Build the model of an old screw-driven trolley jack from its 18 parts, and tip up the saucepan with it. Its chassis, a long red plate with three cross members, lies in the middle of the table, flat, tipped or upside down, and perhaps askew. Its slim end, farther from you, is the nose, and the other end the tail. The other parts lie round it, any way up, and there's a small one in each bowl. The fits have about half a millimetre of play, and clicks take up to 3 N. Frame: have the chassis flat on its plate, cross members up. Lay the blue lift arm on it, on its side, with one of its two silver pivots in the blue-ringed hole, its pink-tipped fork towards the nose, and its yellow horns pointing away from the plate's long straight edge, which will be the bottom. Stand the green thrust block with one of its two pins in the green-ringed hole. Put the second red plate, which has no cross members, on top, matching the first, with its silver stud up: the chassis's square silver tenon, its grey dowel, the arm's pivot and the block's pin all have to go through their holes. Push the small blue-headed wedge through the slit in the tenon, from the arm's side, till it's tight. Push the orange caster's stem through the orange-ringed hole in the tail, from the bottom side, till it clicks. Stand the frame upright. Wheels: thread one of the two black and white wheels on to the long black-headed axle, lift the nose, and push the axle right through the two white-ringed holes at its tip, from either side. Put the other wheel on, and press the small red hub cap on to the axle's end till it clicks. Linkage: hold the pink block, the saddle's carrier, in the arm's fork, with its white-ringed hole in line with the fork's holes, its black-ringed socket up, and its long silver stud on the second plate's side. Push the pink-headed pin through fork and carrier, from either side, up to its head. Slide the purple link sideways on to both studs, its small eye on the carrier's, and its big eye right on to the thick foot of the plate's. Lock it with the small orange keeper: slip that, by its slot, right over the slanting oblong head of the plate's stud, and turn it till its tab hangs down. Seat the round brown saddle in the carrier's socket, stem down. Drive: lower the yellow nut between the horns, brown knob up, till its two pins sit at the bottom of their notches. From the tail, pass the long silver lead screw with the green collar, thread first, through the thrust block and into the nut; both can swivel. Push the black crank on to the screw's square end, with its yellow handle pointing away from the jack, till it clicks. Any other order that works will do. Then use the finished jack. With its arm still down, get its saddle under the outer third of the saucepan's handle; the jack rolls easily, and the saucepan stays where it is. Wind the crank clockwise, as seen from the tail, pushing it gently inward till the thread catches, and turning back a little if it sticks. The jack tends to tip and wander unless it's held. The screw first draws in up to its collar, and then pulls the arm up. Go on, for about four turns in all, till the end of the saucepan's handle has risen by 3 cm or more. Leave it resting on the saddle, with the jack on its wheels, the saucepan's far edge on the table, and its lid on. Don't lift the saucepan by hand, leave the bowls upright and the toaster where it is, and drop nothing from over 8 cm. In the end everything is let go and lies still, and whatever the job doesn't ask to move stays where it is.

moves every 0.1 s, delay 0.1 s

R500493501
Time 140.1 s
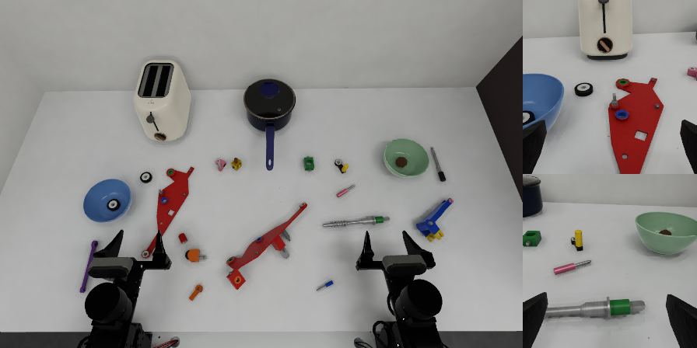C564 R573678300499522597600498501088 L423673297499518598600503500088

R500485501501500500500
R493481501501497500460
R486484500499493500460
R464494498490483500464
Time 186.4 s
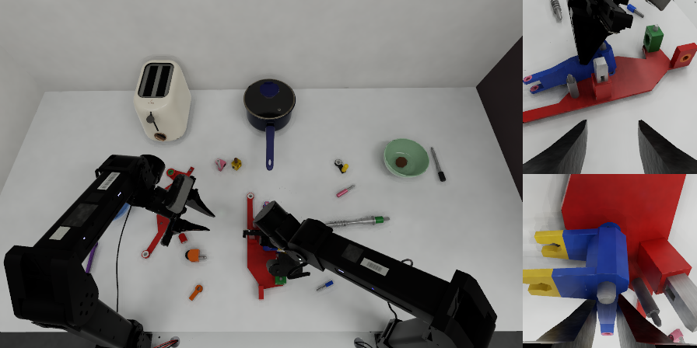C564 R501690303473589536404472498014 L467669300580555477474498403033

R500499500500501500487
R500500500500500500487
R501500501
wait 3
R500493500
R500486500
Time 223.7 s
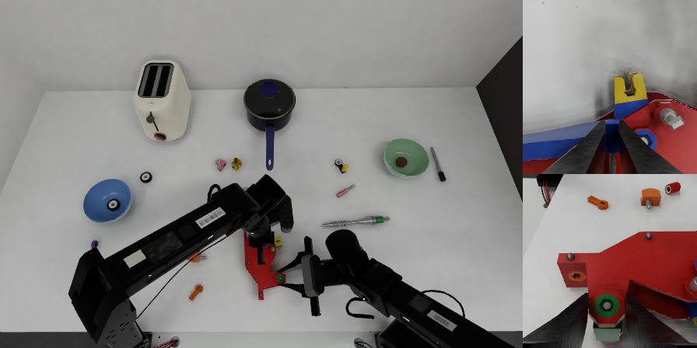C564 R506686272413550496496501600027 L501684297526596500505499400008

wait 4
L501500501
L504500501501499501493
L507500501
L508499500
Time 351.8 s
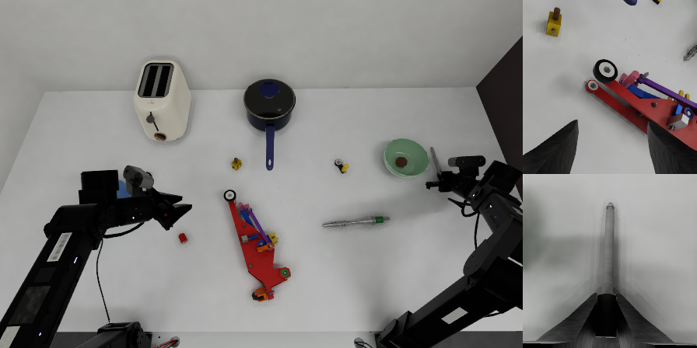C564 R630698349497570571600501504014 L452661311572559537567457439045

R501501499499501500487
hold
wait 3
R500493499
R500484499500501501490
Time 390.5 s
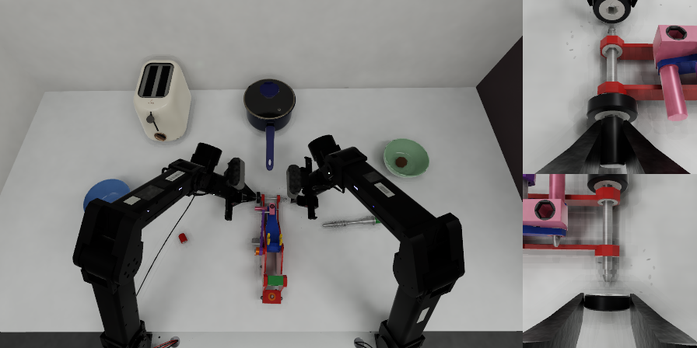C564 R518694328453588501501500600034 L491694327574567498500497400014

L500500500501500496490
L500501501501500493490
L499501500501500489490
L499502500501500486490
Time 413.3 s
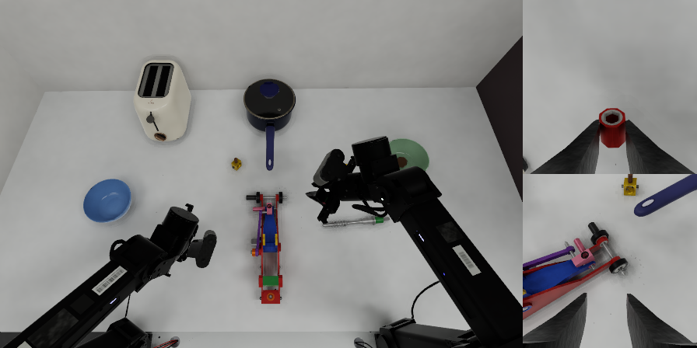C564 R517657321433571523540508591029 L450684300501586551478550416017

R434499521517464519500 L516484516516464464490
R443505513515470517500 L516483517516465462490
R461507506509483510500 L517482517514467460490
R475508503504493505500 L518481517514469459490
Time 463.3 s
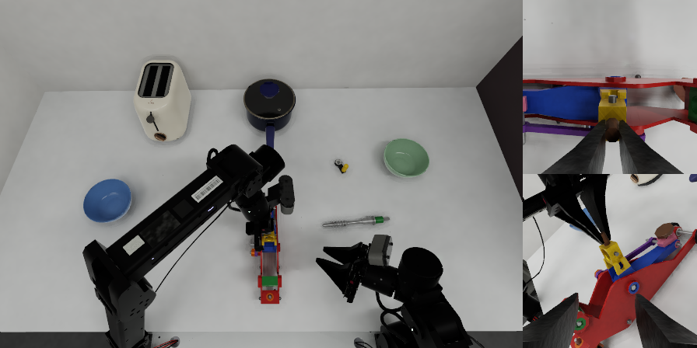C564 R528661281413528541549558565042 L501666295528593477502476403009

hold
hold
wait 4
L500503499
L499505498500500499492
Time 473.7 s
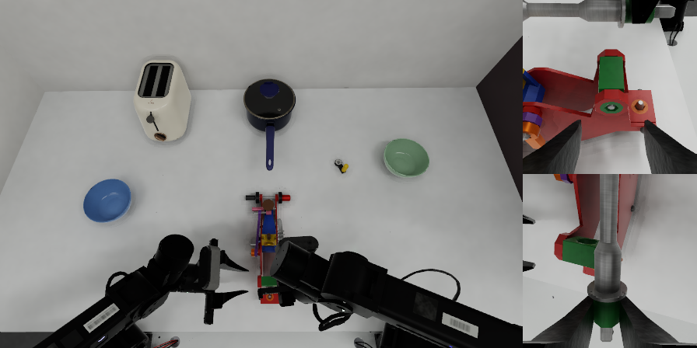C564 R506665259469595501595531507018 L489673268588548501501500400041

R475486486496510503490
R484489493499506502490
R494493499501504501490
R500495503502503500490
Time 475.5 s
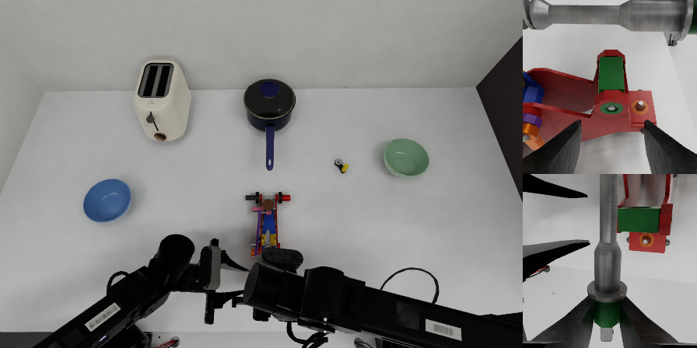C564 R498662255467594500594533497018 L490673268588548500500500400041

L509504502
L508503502
L507503502
L505502502
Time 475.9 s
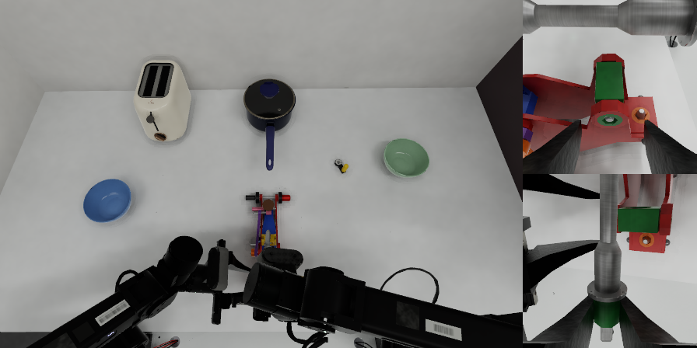C564 R498662255467594500594533497018 L494675268588548500500500400041

L505503502
L506504501
L504503501
L502501502500498500460
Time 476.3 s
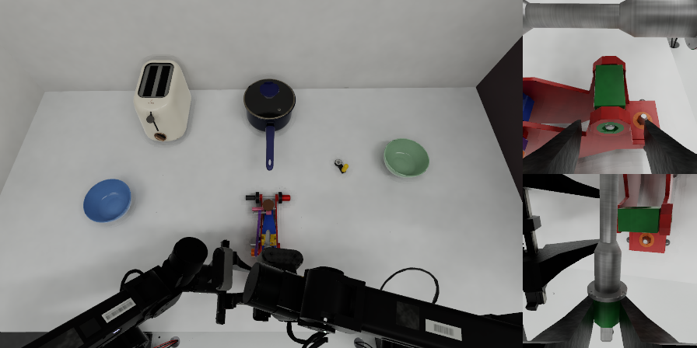C564 R498662255467594500594533497018 L495676268588548500500500400041

L501500501500498500460
L500500501499499501474
L500500501499499501475
L500501500499499501475
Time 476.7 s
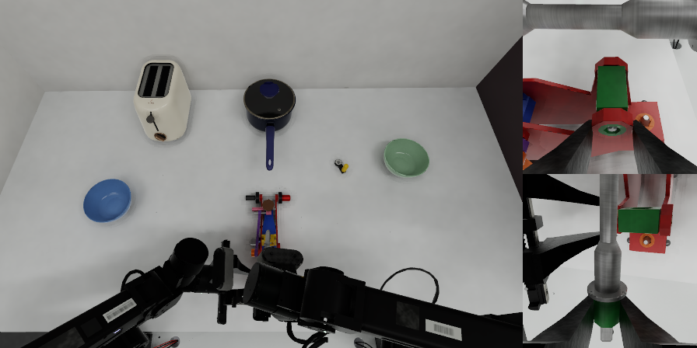C564 R498662255467594500594533497018 L496676268588548500500500400026

L500501501500499501475
hold
hold
hold
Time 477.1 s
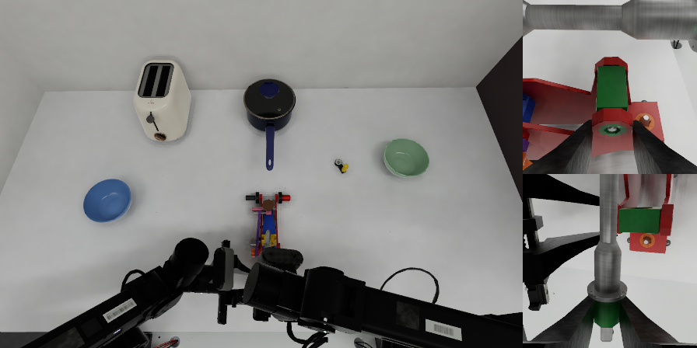C564 R498662255467594500594533497018 L496676268588548501501500400026

hold
L497500503500501500490
L494500505500503500490
L494501515
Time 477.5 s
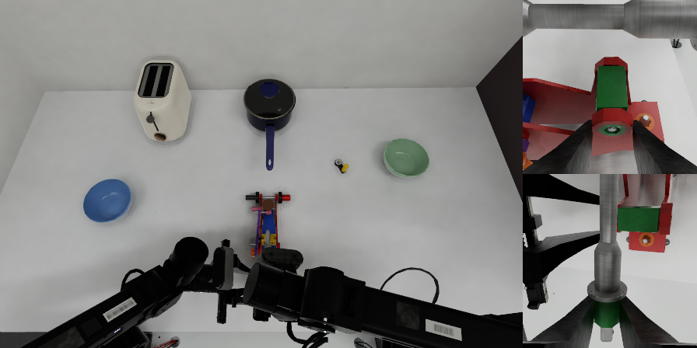C564 R498662255467594500594533497018 L495676269588548500500500400026

L496501523500502500490
L498500528
L499500529
L499500529
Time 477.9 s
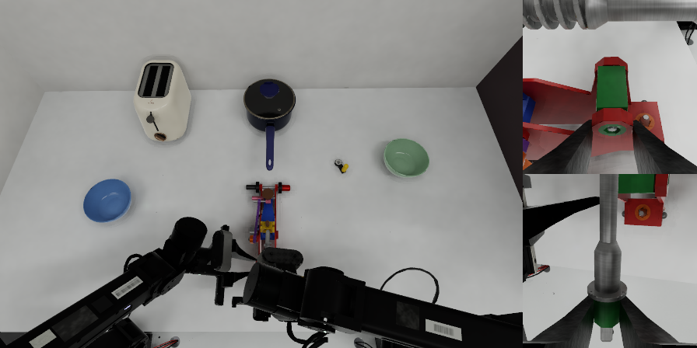C564 R498662255467594500594533497018 L494676279588548498498500400026

L500500529
L500500517
L500501514
L500500516
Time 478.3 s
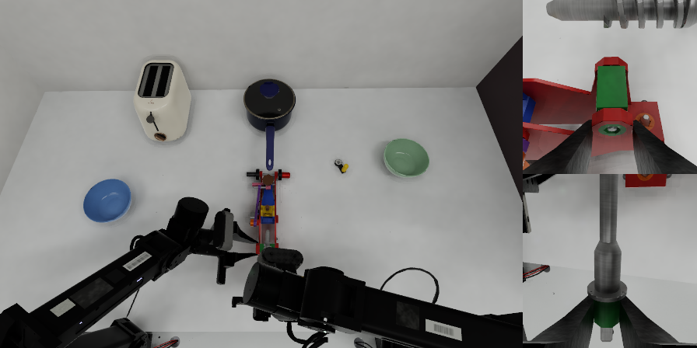C564 R498662255467594500594533497018 L494676288588548498498500400026

L500500517
L499500509
L499501508
L500500509
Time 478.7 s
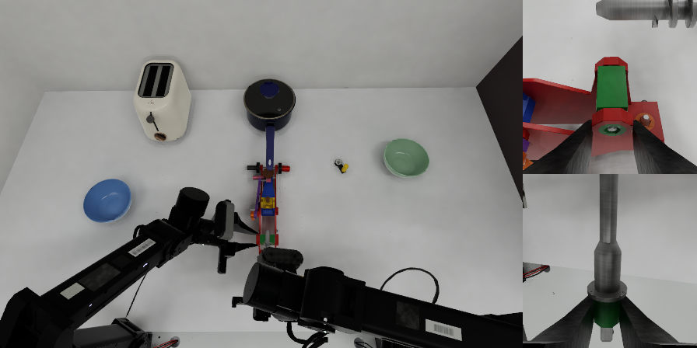C564 R498662255467594500594533497018 L494676293588548498498500400026

L500500509
L499501507
L499501507
L500500507
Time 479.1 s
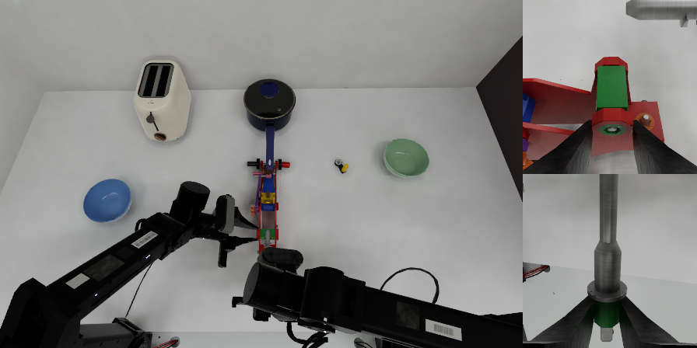C564 R498662255467594500594533497018 L494676296588548498498500400026

L500500507
L499501504
hold
hold
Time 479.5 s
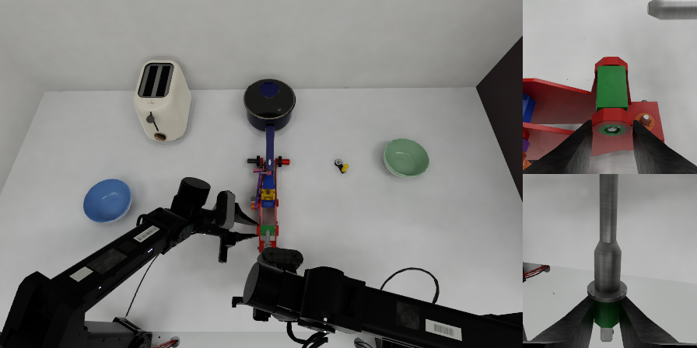C564 R498662255467594500594533497018 L495676298588548498498500400026

hold
hold
hold
hold
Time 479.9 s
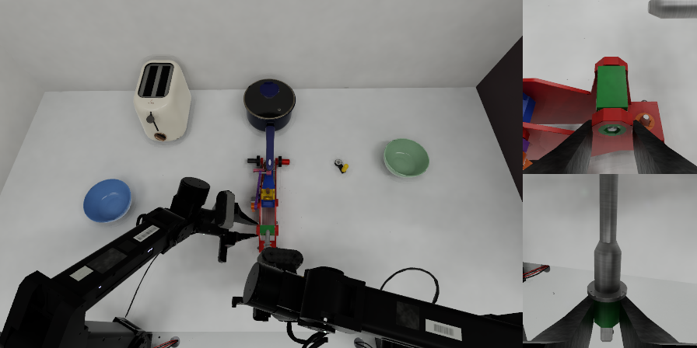C564 R498662255467594500594533497018 L494676298588548498497500400026

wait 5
R500510496
R500520492500498500490
R500533492
R499541495
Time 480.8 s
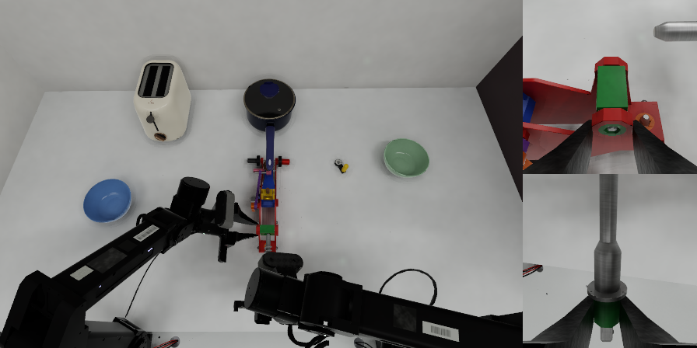C564 R499669253468595500595532498018 L494676298588548498497500400026

R497531503
R496518510
R495507508
R498505502
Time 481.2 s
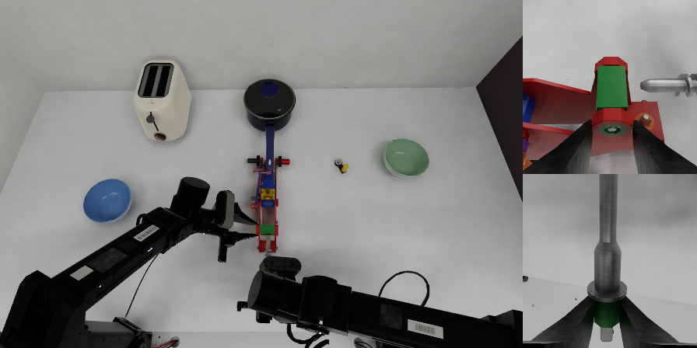C564 R499677255467594501594533498018 L494676298588548498497500400026

R499503499
R499503498
R499503498
R499503498
R500502499
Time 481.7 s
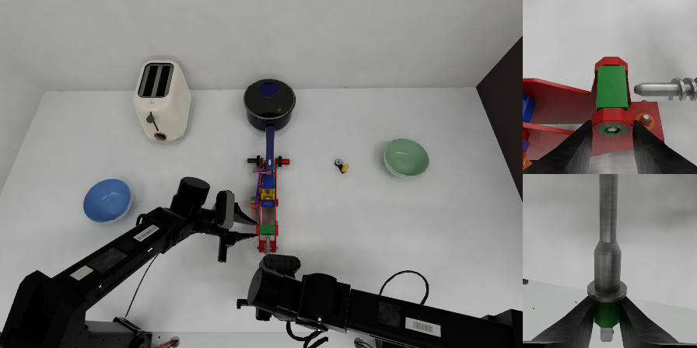C564 R499677255467594500594533498018 L494676298588548498497500400026

hold
hold
hold
R499500504
R499500509
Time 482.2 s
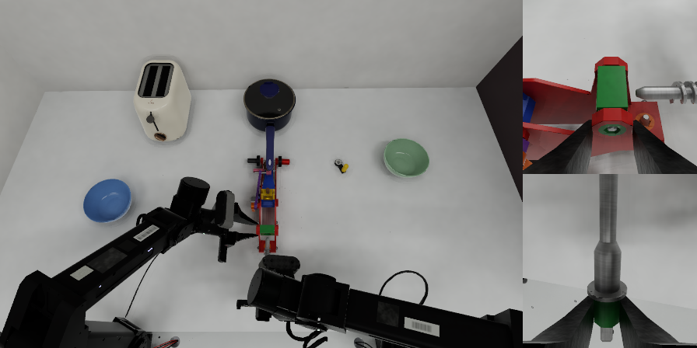C564 R499678255467594500594533498018 L494676298588548498497500400026

R499499512
R499498511
R499499509
R499499508
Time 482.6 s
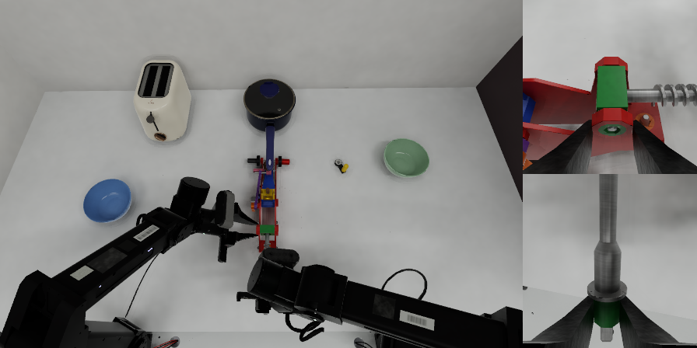C564 R499678259467595500594533498018 L494676298588548498497500400026

R499498508
R499498507
R500498506
R500498504
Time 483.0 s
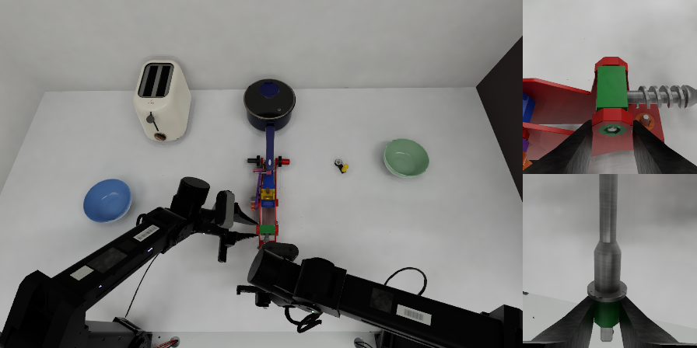C564 R498678262467594500594533498018 L494676298588548498497500400026

R500498502
hold
hold
hold
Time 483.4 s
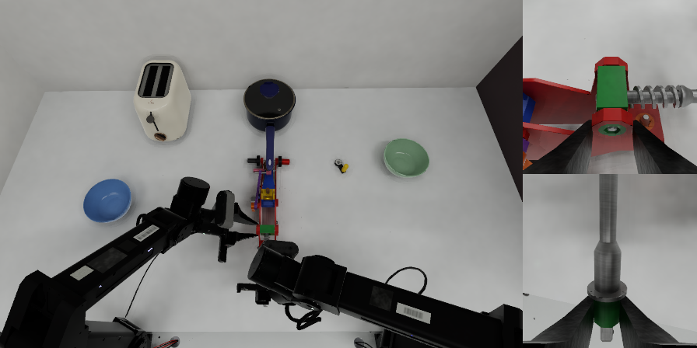C564 R498678262467594500594533499018 L494676298588548498497500400026

hold
R501499501
R501499503500500502490
R500499505500500504490
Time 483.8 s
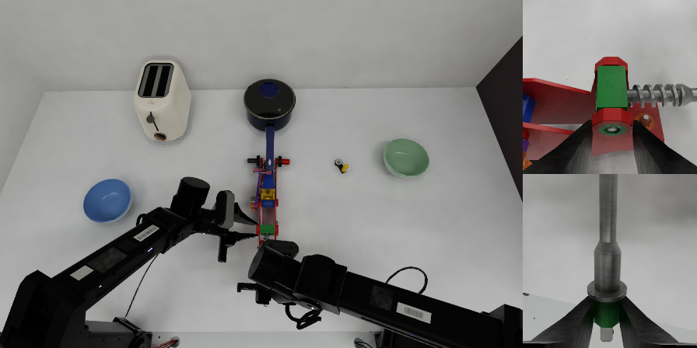C564 R499678263467594499594533498018 L494676298588548498497500400026

R499499505500500508490
R499498505501500510490
R498498504501500511490
R497498505501500511490
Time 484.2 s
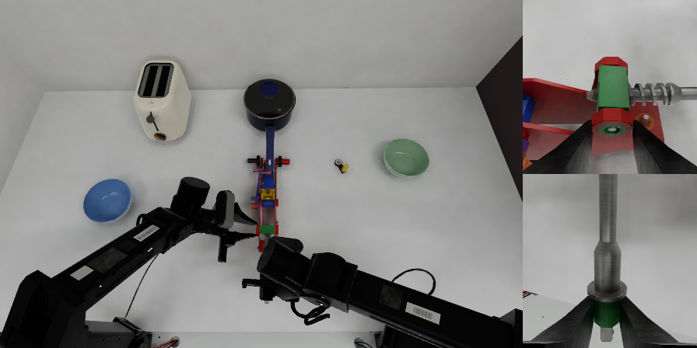C564 R499678264457590499590543498018 L494676298588548498497500400026

R497498506501500511490
R498498506501500511490
R498498506502500512490
R498498507502501512490
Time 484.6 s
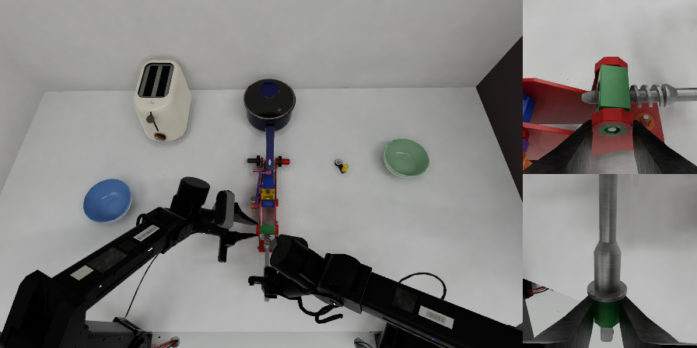C564 R499678265447585498585553498018 L494676298588548498497500400026

R498498508502501510490
R498498509502502508490
R498499508503502505490
R498499508503502502490
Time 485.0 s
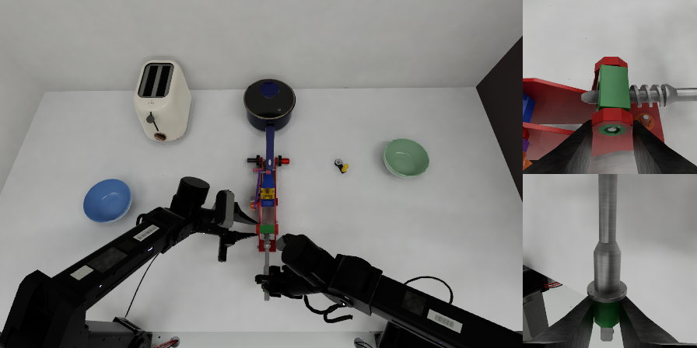C564 R498678265438578497578562498018 L494676299588548498498500400026

R499498508503502501490
R499498507503502501490
R499499507503502501490
R499498507503502501490
R499498507503502501490
R499499506502502501490
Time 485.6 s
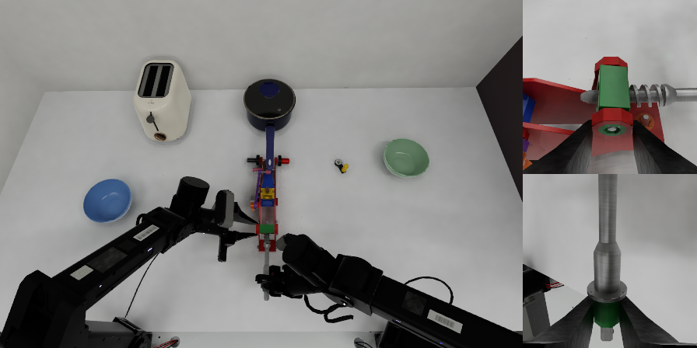C564 R498677266437578498578563498018 L494676299588548498498500400026

hold
hold
hold
R500500501500500502490
R500500502500500505490
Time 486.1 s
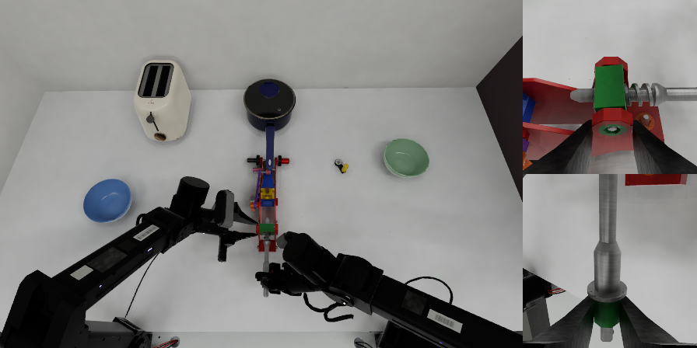C564 R498677267437577500577563498018 L494676299588548498498500400026

R500500504500500507490
R499499506499499508490
R499499504499499506490
R500499501499499506490
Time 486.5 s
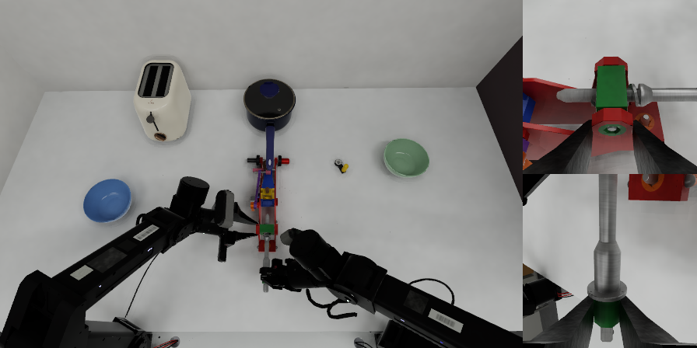C564 R497677271430571502571570498018 L494676299588548498498500400026

R500499500499498506490
R500500499499498503490
R500500497
R500500497
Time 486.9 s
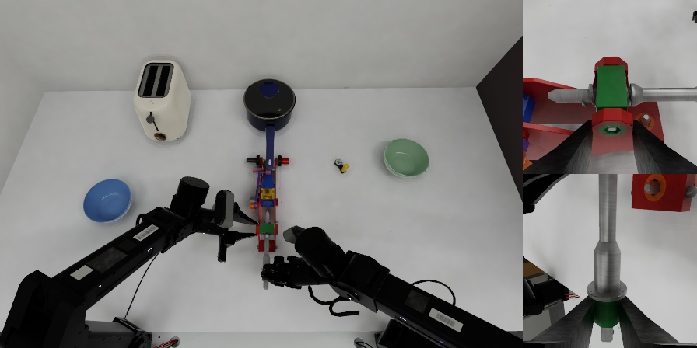C564 R498677271427568501568573498018 L494676299588548498498500400026

R500500496
R500500496
R500500497
R500500497
R500500497
R500500498
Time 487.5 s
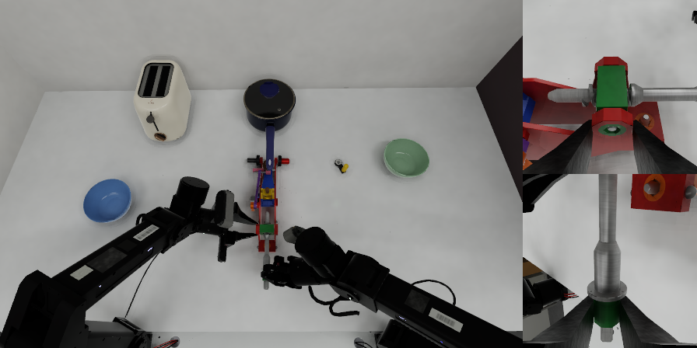C564 R498677271427568501568573499018 L494676299588548498498500400026

hold
hold
R499500501499500503490
R499500504499500506490
R499499509500500510490
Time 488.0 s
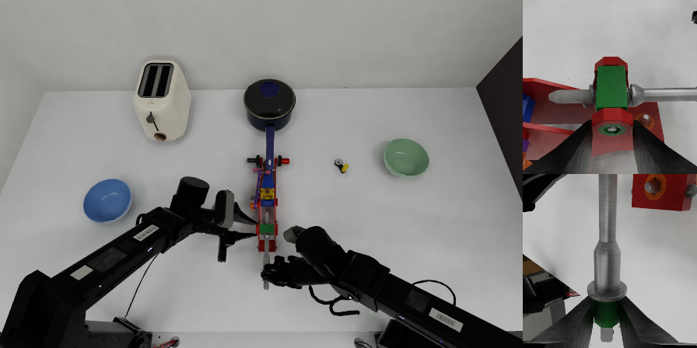C564 R498677272425566500566575498018 L494676299588548498498500400026

R500500511501500512490
R500500510501500511490
R499499509501500509490
R499500509501500508490
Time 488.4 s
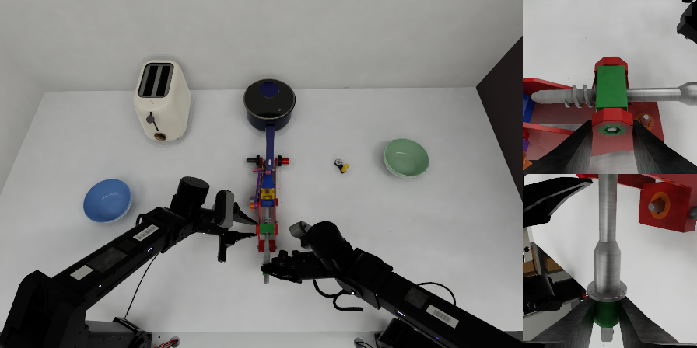C564 R498677275417556500556583498018 L494676299588548498498500400026

R499500510501500508490
R499500508501500507490
R499500507501500506490
R499500506500500506490
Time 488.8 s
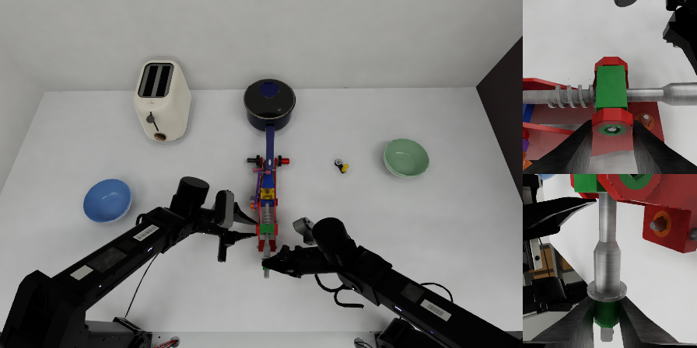C564 R497677278412548500548588499018 L494676299588548498498500400026

R499499503500500504490
R499498501
hold
hold
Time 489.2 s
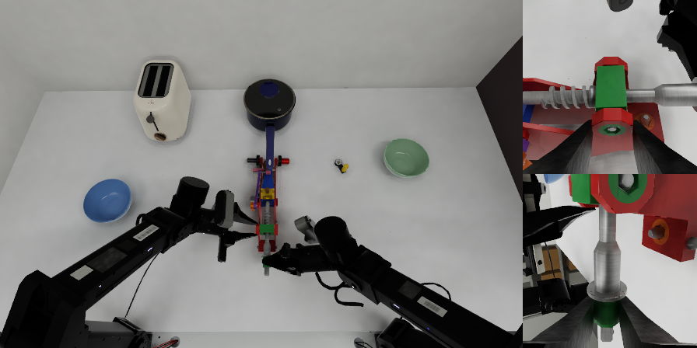C564 R497677279411546500545589498018 L494676299588548498498500400026

hold
hold
hold
hold
hold
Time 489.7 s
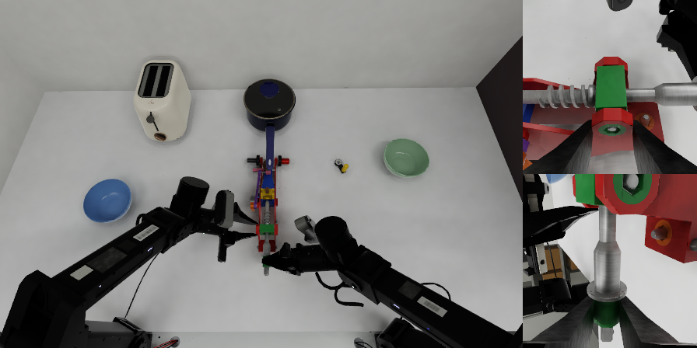C564 R497677279410545500545590499018 L494676299588548498498500400026

hold
R500500501
R500500502
R500500503500501499490
R500499505
